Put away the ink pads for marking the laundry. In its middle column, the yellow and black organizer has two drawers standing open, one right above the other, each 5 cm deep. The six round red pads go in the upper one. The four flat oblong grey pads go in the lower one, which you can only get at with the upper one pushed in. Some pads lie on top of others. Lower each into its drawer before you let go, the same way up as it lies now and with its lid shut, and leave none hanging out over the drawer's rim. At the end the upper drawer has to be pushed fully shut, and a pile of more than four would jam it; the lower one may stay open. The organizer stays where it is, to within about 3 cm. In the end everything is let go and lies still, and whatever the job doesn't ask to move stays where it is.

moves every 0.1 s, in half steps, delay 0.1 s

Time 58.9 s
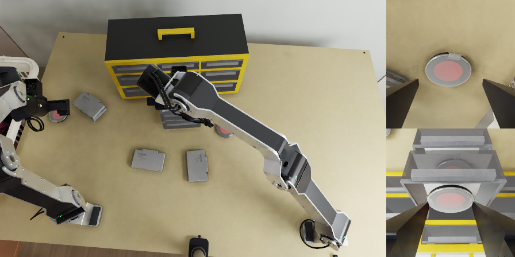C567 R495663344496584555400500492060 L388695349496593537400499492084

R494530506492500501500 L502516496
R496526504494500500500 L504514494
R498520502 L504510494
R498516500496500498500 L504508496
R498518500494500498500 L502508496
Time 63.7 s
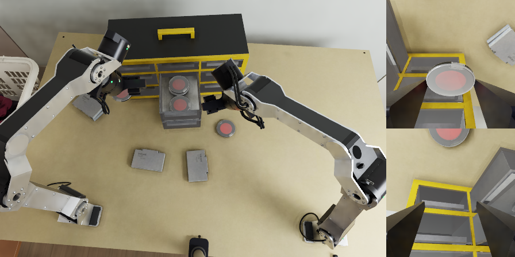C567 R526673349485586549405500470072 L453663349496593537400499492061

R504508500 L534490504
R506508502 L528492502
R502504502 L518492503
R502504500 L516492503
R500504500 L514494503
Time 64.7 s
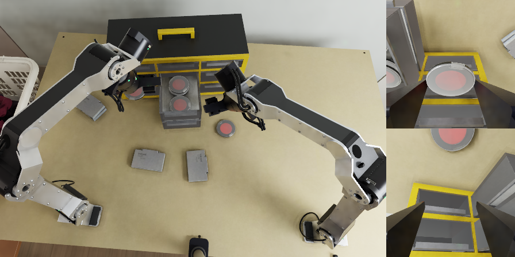C567 R527676350483586548405500468072 L462661349496593537400499493061

L500496502
L500496502
L500496502
L500496502
hold
hold
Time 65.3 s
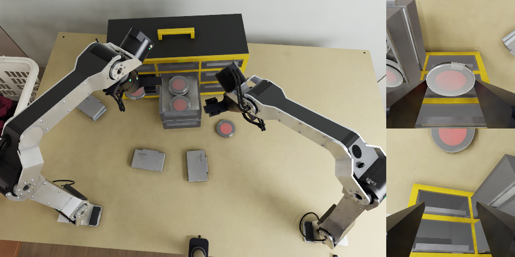C567 R527677349483586548405500467072 L463660349496593537400499493061

hold
hold
R502506496500496500513 L514498501
R501512490500492500513 L528496500
R505518482500488500508 L550494501
R507520478500486500500 L562494500
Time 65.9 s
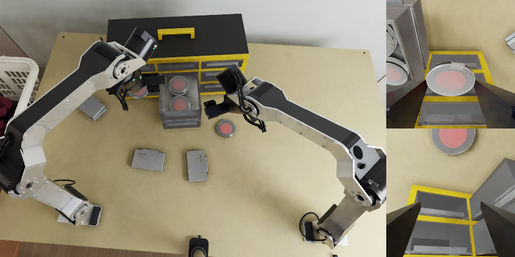C567 R527678348481586548407500463084 L466659349496593538400499492061

R508524473500484500500 L570494501
R508528471500484500500 L572496501
R508532471500482500500 L574498503
R508534471500482500500 L574500505
R510536473498486500500 L573510509
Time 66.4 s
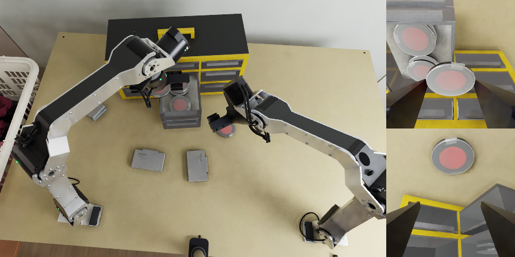C567 R528684342474585545414500450084 L482657350496592538400500492061

R510538473498488498500 L571518513
R509538481500494498500 L548536523
R505534486 L524548529
R501524490 L506542524
R499520492 L498530524
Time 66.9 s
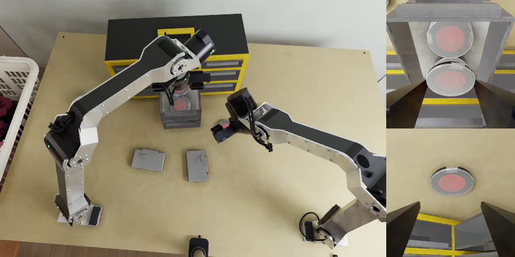C567 R530692339471585543417500444084 L493662354497592538400499493061

R498518494 L496520526
R498520494 L496516528
R500518494 L500512524
R498514496 L501508518
R498512496 L501510514
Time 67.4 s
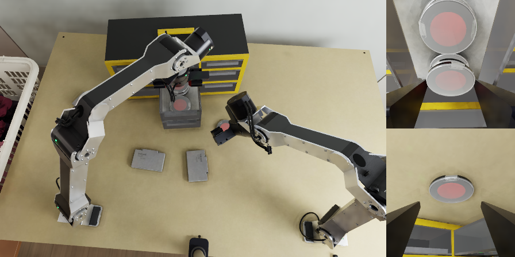C567 R530695338471585543417500444084 L492666359495593537400498492061

R498514496 L501512512
R498516496 L499512512
R498516496 L499514512
R498512496 L499512508
R500508496 L498508504
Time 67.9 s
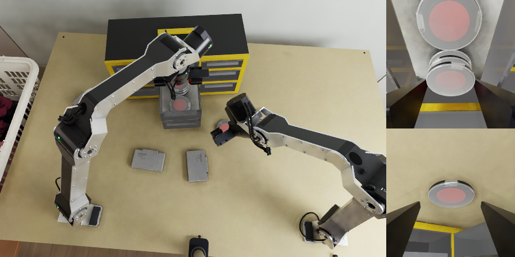C567 R530697338471585543417500444084 L492668361495592538400498492061

R498506498 L500504502
R498504498
R498504498
R498504498
hold
hold
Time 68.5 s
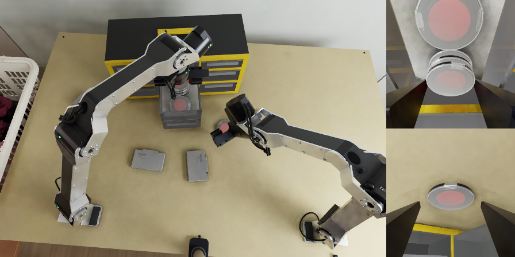C567 R530697338471586543417500444084 L493669362496593537400498492061

hold
hold
hold
R500500500500500500469 L500500500500500500517
R500500500500500500469 L500500500500500500517
R500500500500500500480 L500498500500500500513
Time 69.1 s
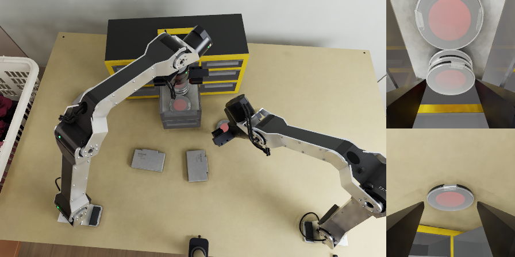C567 R530698338471586543417500444067 L493669362496593537400499493070

R500502500500500500494
R500496500500500500494 L499484492496500500500
R500490500500500500494 L501470484492500499500
R500482500500500500504 L500454468490500499500
R502478498 L501446456490498497500
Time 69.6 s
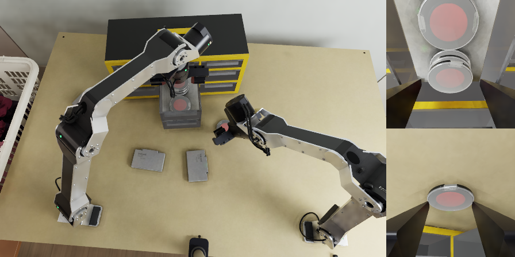C567 R530698337471586542417500444060 L492666360496594534400498493077

R498468500 L479456451490494497500
R496464502 L459466455494492496500
R494458504 L437478460496486498500
R494454504 L426488467498480500500
R492448505 L422492471500476500500
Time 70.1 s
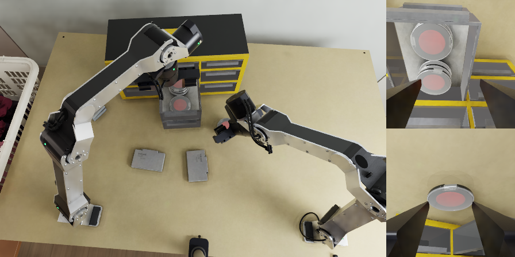C567 R530692337472586542417500444060 L484660350495596526401498486077

R490446505502504502500 L422494473502476500500
R488450505502508502500 L422494475502476498500
R488452503502508502500 L420496477502476500500
R490458503500508502500 L420496477502476500500
R492460503500508502500 L422498477502476500500
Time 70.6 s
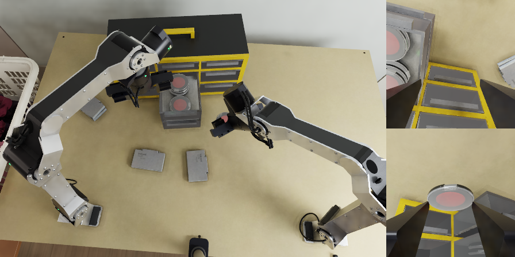C567 R528682338474586543414500448060 L467660344490597523405498468077

R492466505502506502500 L422498477502476500500
R492468503502506500500 L422498477504476500500
R494472500 L422498477504476500500
R492474501500504500500 L422498477502476500500
R496480502 L421500483502476500500
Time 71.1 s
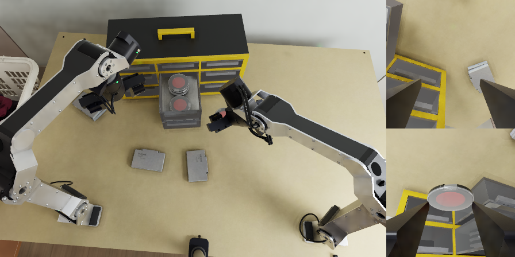C567 R527676338476586545412500453060 L450661339486597521413498451077

R496484502500504500500 L421504487502476500500
R498492500 L422508499502476500500
R500496500 L424510509502476500500
L429514525502476500500
L434518532500476500500
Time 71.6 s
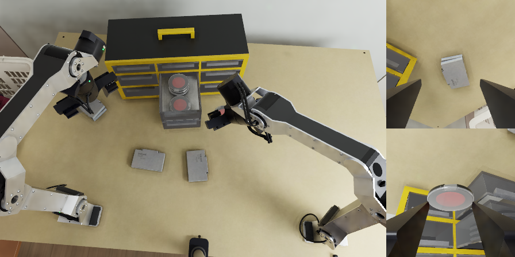C567 R526673338477586545411499455060 L432663340482596519424499435077

L441522542498476500500
L451524543498478500500
L468516534500486498500
L476514528500488498500
L478510526500488500500
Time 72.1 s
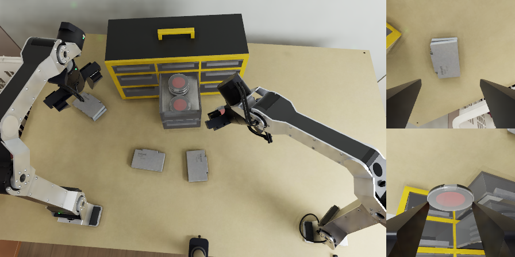C567 R526673338477586545411500455060 L420667347480597516435499424077

L478510526500488500500
L481508523500490500500
L487504515500494500500
L491504513500494500500
L491504513
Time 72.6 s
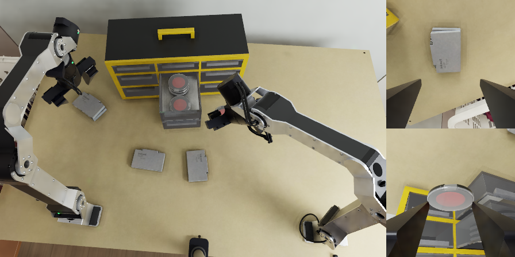C567 R526673338477586545411500455060 L416669352479597514440499420077

L489504515500494500500
L489504513500494500500
L489504513500494500500
L493502510
L496500506
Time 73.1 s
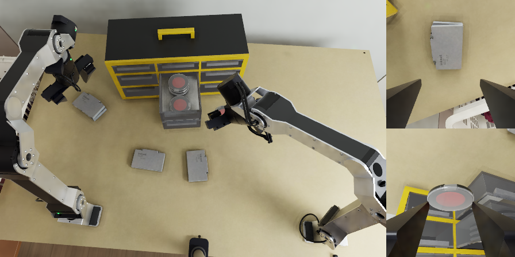C567 R526673338477586545411500455060 L414671354479597513442498418077

L498498504
hold
hold
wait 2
R494484500500504500500
R490470503500508500500
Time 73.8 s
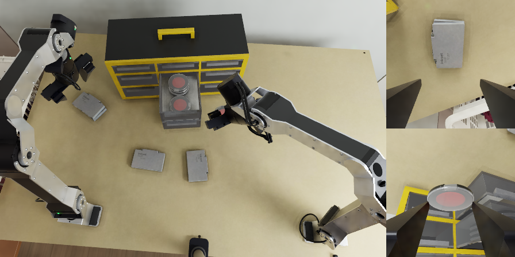C567 R526673338477586545410500456060 L414670355479597513443499418077

R476448508502514502500
R468436506502518500500
R447434509502520500500
R433440514500522502500
R423464517500520500500
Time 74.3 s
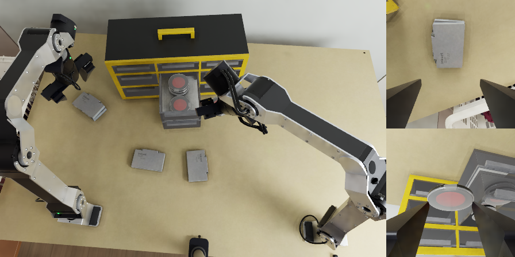C567 R520660339485586548404499471060 L414670355479597513443499418077

R423482519500518498500
R421502517502516500500
R421510519506518500500
R425524517510516499500
R431532515512512499500
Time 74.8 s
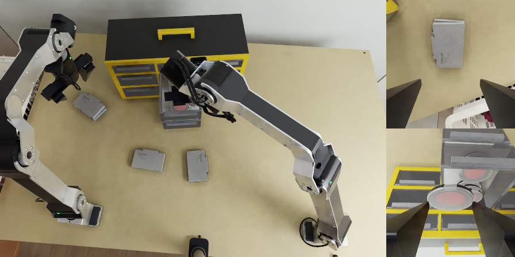C567 R504655344492584553401498488060 L414670355479597513443499418077

R452532507508506499500
R470534504500502498500
R482534505
R486532503496500500500
R490528501
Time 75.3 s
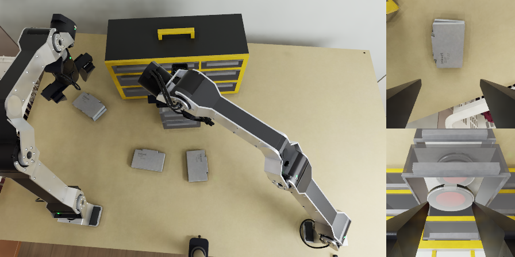C567 R495661345495583556400499492060 L414670355479597513443499418077

R492520501
R496518500496500500500
R498520500492500501500
R498522500492502499500
R500522502492502499500
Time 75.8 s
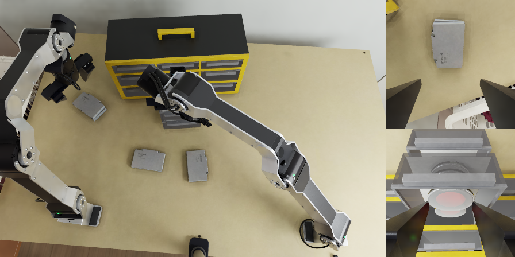C567 R494665345494585553400499492060 L414670355479597513443499418077

R500520502492502499500
R502514504
R500508504
R500504502
hold
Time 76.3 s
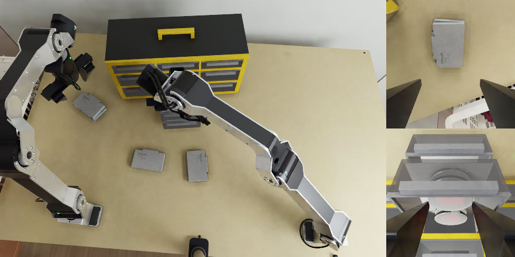C567 R494668345496587550400500492060 L414670355479597513443499418077

hold
R502502500500500500519
R502500500500500500519
R502500502500500500513
R500496502
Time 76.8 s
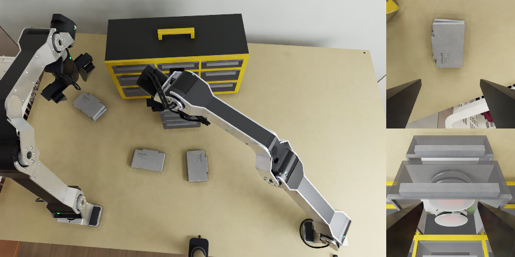C567 R494668345496587549400500492076 L414670355479597513443499418077

R500484502504500502500
R498468500510500501500
R499452488516500501500
R498438474520498503500
R496448446516496503500
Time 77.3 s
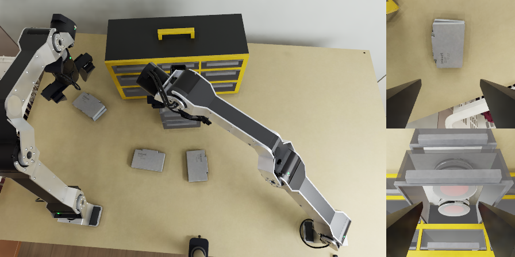C567 R495663345497583555400500494077 L414670355479597513443499418077

R502466432512498503500
R505490426510498501500
R507502427512498501500
R506524439514498499500
R505536454516498499500
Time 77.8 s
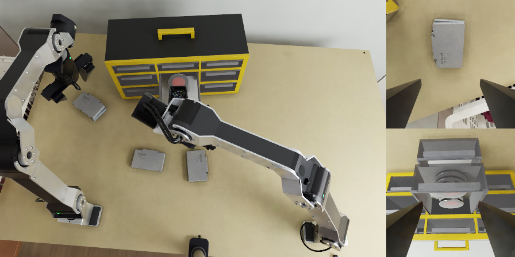C567 R495659331495576564400499494077 L414670355479597513443499418077

R506534470512498499500
R505534482510498499500
R504528494512498501500
R502528494510498501500
R501526492508498499500
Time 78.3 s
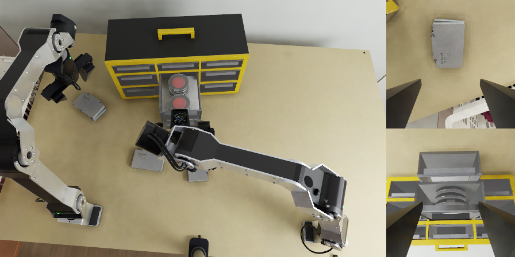C567 R495667327494569572400498493077 L414670355479597513443499418077

R500514494506498500500
R500512496506498500500
R500512496506500500500
R500514496506498500500
R498516496506498500500
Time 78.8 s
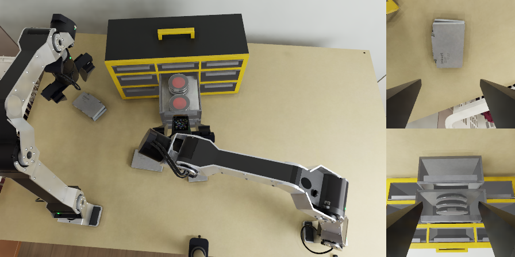C567 R495670327494566575400499493077 L414670355479597513443499418077

R500516496506498500500
R500510494
R500506494
R500500496
R498498496
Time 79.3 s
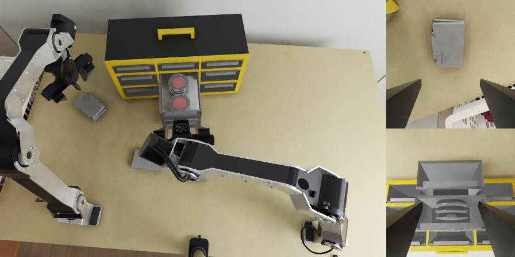C567 R495673327494564577400499493077 L414670355479597513443499418077

R500498496
R500498496
hold
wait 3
R498500506 L500508500500500500507
R499500512 L500516500500500500507
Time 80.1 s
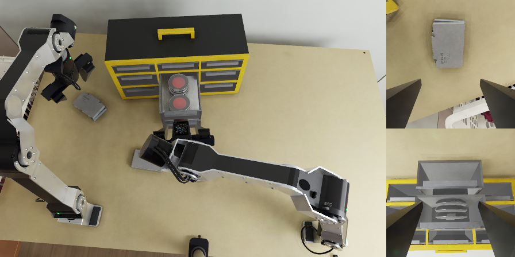C567 R495673327493563577400499492077 L414670355479597513443499418078

R497500522 L500526498
R500500530 L500532496
R499502546 L500538496
R496504558 L500544496
R495502571 L502548494
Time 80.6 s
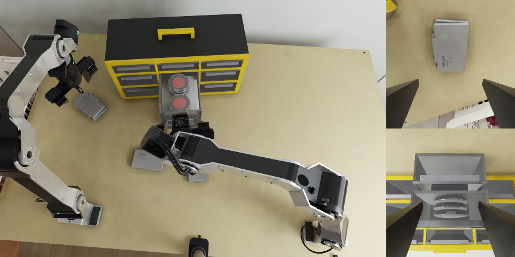C567 R495672332493563577400500491077 L414676356479597515443500418084

R495502576 L501550492
R495502584 L502550494
R495502584 L500550494
R495502582 L500546494
R495502576 L502540494
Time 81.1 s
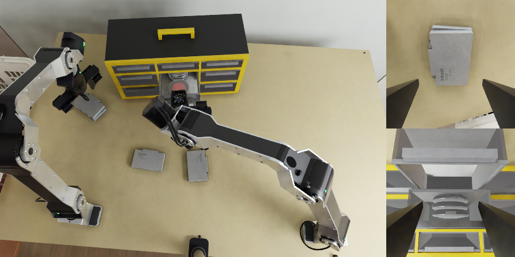C567 R493672348493563577400500491077 L414686356479597515443500418084

R498502556 L502530494
R499502546 L502524494
R499502542 L502520496
R501502542 L502518496
R502504536 L500516496
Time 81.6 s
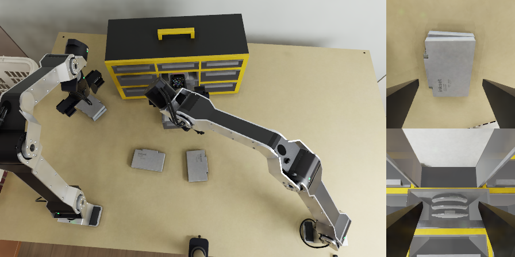C567 R492672359493563577400499491077 L414691356479597514443499418084

R504504524 L500512496
R503502522 L502512496
R503502522 L502512496
R504502524 L502514496
R504502524 L502514496
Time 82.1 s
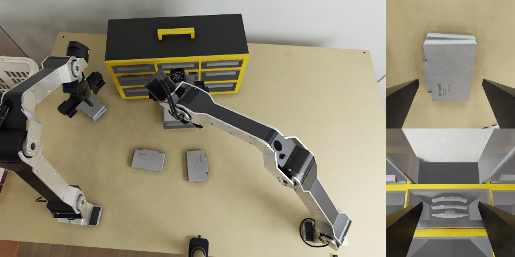C567 R492672364493563577400499491077 L414693356479597514443499418084

R504504524 L502514496
R503502520 L502510496
R503502514 L500506496
R505502508 L500504496
R505502508 L502504496
